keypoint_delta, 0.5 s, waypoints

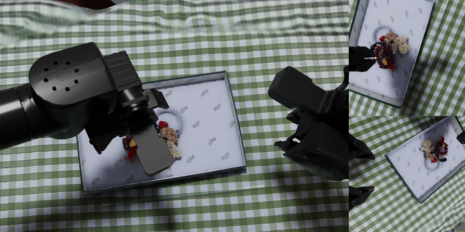R 211 759 205, -31 94 15, 45 0 89, 50. L -76 788 224, 1 100 -3, -90 0 -44, 3. Camera 904, 0 95 30, 100 0 0

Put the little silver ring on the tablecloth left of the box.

R500500500502500504498500496 L339507486529499492508499503
